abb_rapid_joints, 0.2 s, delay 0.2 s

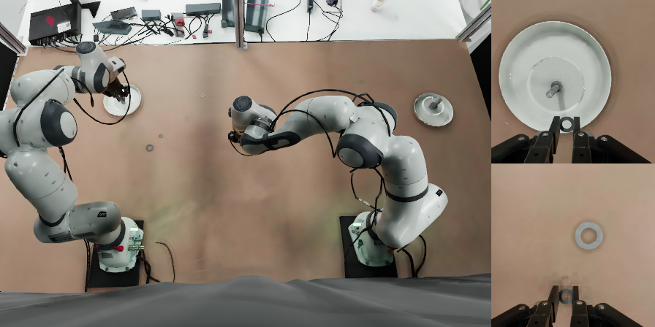R joints 38 41 17 -100 -16 138 61, 396 4 37, -2 0 -100, 1 -100 0, 19. L joints 9 24 -6 -115 8 140 -4, 610 569 99, 1 4 -100, 2 -100 -4, 19. Camera -143 -3 1309, 33 0 -95, -2 -100 -1
T_ROB_R: MoveAbsJ [37.6,40.6,17.1,-100.1,-16.1,138.5,61.5], vmax, fine, tool0;
T_ROB_R: g_MoveTo 18.6;
T_ROB_L: MoveAbsJ [8.9,24.3,-6.3,-114.8,8.0,140.0,-4.1], vmax, fine, tool0;
T_ROB_L: g_MoveTo 18.5;

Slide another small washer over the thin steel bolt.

T_ROB_R: MoveAbsJ [39.7,44.6,16.5,-93.2,-16.6,135.7,62.2], vmax, fine, tool0;
T_ROB_R: g_MoveTo 0.0;
T_ROB_L: MoveAbsJ [11.7,28.9,-7.1,-107.0,5.3,136.0,1.3], vmax, fine, tool0;
T_ROB_L: g_MoveTo 0.0;
